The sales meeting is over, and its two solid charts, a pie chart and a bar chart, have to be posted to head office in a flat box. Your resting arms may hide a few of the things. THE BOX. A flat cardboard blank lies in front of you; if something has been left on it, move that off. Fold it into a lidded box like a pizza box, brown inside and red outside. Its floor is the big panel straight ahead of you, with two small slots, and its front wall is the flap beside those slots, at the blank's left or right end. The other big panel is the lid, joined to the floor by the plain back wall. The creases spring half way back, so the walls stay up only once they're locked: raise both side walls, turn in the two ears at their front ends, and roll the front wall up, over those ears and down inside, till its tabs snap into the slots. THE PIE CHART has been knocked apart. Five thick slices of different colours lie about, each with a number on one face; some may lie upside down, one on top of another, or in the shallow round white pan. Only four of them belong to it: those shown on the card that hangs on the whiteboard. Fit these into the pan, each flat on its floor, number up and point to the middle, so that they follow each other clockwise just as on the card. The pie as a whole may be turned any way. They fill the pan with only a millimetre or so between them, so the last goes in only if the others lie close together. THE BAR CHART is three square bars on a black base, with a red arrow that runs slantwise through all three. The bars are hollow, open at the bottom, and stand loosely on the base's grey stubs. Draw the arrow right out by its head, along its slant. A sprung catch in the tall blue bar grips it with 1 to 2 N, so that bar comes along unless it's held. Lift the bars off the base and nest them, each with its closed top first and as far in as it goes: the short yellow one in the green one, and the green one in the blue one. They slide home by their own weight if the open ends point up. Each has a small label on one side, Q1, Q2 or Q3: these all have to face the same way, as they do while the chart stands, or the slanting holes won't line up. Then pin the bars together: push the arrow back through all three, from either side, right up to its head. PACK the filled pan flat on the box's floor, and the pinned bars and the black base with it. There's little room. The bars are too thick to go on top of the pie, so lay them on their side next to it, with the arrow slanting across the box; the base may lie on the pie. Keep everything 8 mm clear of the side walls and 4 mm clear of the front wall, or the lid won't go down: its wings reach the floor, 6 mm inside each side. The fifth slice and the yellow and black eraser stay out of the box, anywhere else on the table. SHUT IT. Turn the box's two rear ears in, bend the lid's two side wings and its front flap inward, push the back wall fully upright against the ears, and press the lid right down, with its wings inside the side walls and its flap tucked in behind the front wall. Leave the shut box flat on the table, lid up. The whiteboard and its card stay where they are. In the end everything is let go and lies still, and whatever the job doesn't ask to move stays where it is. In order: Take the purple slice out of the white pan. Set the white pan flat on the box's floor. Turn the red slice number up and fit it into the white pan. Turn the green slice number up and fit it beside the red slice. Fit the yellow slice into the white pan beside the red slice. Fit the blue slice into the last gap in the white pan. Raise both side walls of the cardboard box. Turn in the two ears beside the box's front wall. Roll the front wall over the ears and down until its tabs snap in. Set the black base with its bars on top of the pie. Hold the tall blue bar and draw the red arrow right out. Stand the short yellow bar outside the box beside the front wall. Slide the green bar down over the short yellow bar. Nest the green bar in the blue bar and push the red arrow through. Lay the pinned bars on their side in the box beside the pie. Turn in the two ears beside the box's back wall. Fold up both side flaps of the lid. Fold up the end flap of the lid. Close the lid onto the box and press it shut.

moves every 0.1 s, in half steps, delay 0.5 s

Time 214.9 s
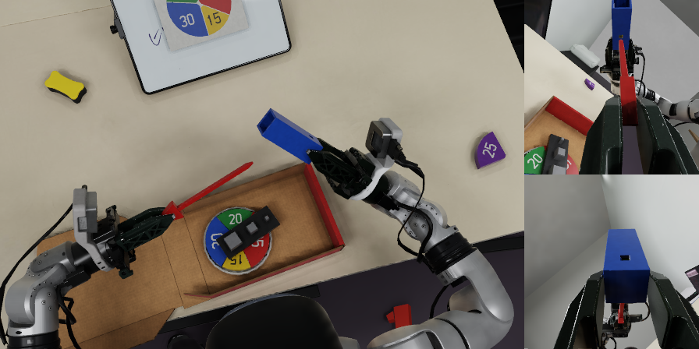C573 R513669316423442527478564574030e574689265 L471677296589487543527438426010e431683233

L510494501
L507494498
L507494498
L507494498
L507494498
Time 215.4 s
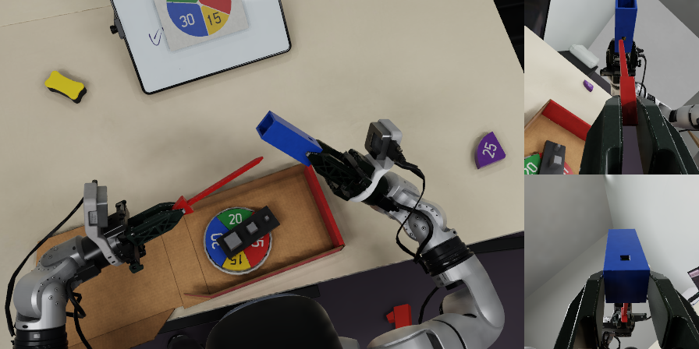C573 R512668315423441526477563574030e572692264 L474677298590487543526437427010e432684235

L504494499
L502496501
hold
hold
hold
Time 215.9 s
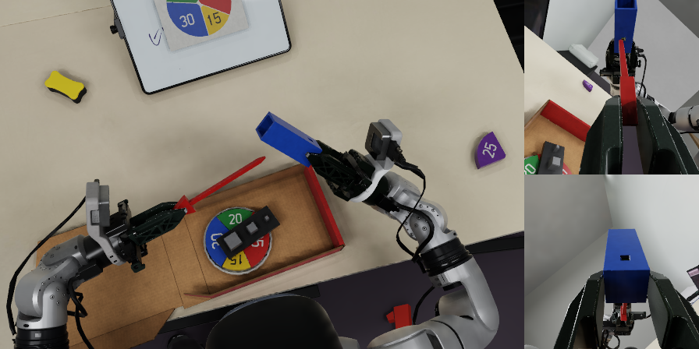C573 R512668315423442525477563575030e571693263 L475676298590487542525437426010e432684235

L507498504499502502491
L514494508498506506491
L517494511497508510491
L517496511495508509491
L510502507496504507491
L503504503
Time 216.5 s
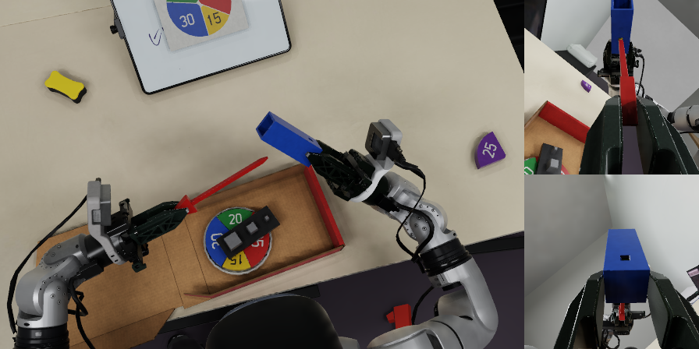C573 R512668315423442526477563574030e571693263 L476676298590487541525438426010e432684236

L503504503
L508500507
L512498508
L515496506
L515496506
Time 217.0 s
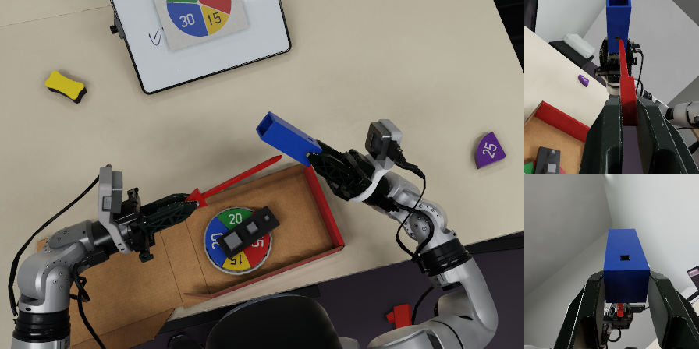C573 R512668315423442526477563574030e571693263 L479674299593492536524438425010e432682240

L515496506
L519496508
L521496508
L522496509
L521496508
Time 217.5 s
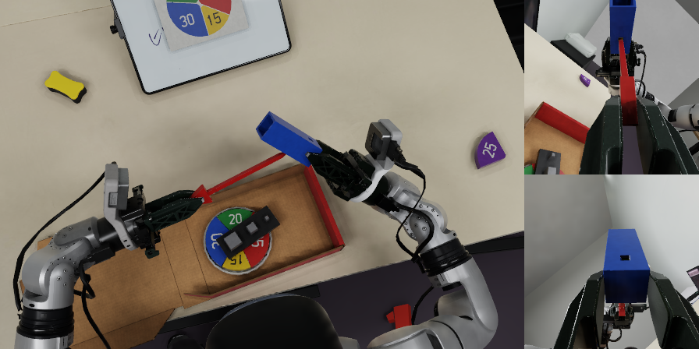C573 R512668315423442526477563574030e571693263 L481674301593492537525438425010e433683242

L515498506
L513498506
L513498506
L515498506
L515498506
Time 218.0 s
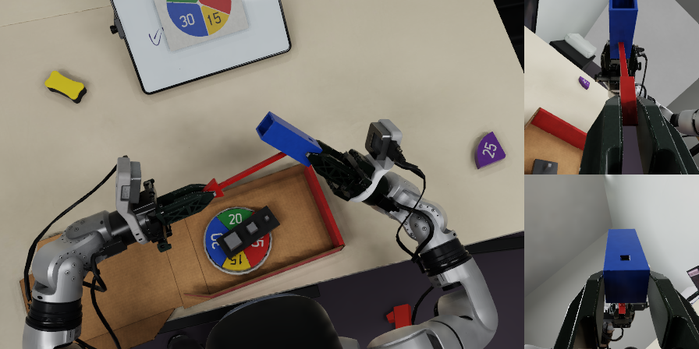C573 R512668315423442526477563574030e571693263 L485673303593492537525438425010e434684244

L515496506
L515496506
L510498503
L504498501
hold
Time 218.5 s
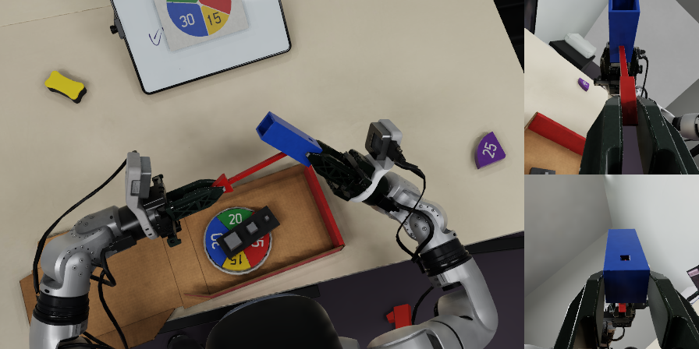C573 R512668315423442526477563574030e571693263 L488673304593492537525438425010e435684247

Le506508502
L517496507
L530494513
L539492518
L540492518
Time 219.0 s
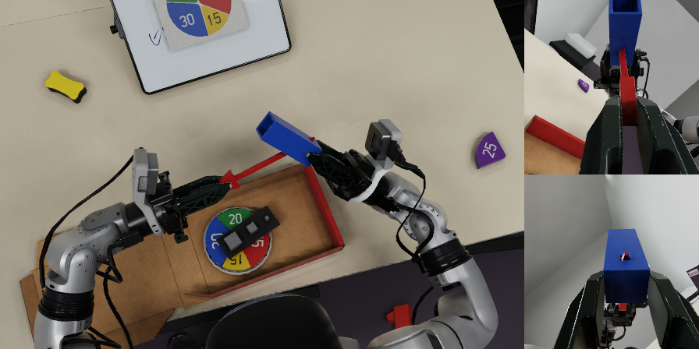C573 R512668315423442526477563574030e571693263 L490672305593493537525438426010e436684248

L542492519
L539492518
L528496512
L522496509
L522496509
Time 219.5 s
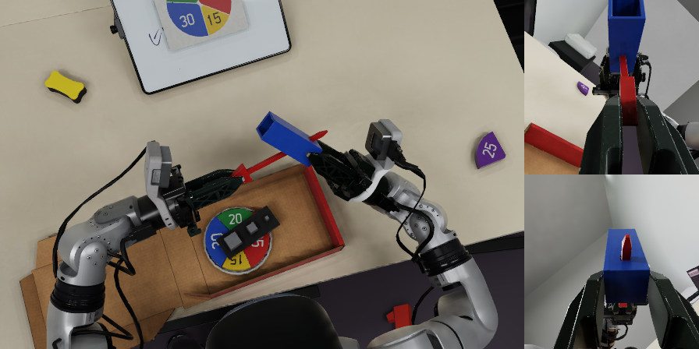C573 R512668315423442526477563574030e571693263 L495671307593493537525438425010e439686252

L522496511
L515496506
L513496506
L515496506
L513498506
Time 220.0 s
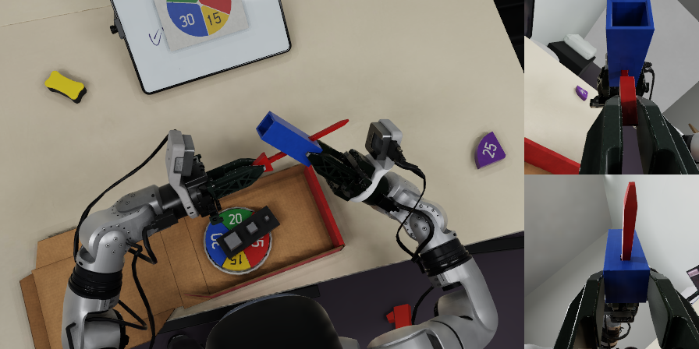C573 R512668315423442526477563574030e571693263 L502670310593493537525438426010e443686256

L513498506
L517496507
L513496506
L508498502
L506500500
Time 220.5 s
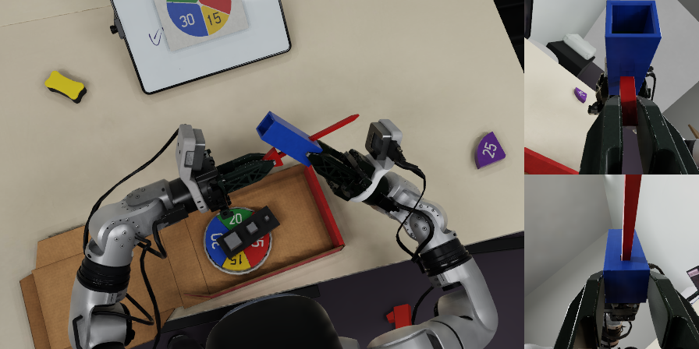C573 R512668315423442526477563574030e571693263 L505669312593493537525438426010e445686258

L506498500
L506498500
L506498500
L506498500
L504500499
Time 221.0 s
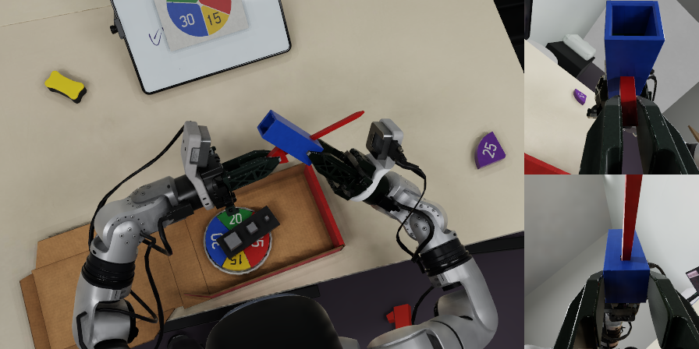C573 R513668315423442526478563575030e571693263 L506669313593493537525437426010e446686259

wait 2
L502500501500500500540
L502500501500500500540
R501498502 L498500499500500500531
R505496506 L496500501500498500511
R503496503 L496500501
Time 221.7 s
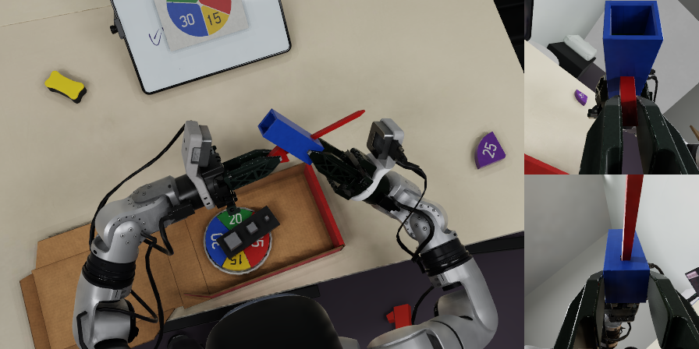C573 R513668315423442526478562575030e571693263 L506669313593493537525438426010e446686260

R503498503 L496500501
L495500503
L496502501
L471504491
L447506480
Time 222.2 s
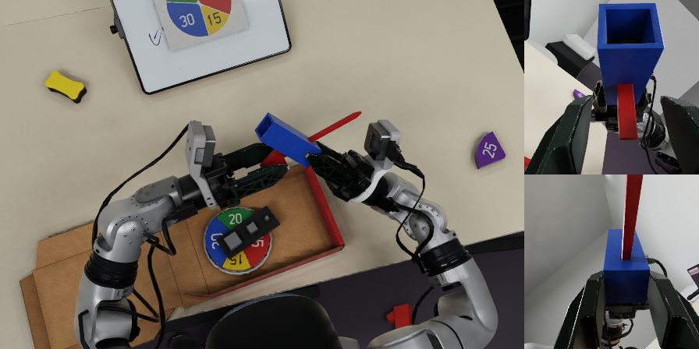C573 R512669315422442525477563574030e571694263 L507669313593493536525439425049e447686260

L434504470
Re485516495 L435500466
R501500502505508497490e482522490 L460494480499502496500
R501500502510514495490 L487488496
R501500502518526489490 L503486505500500494500
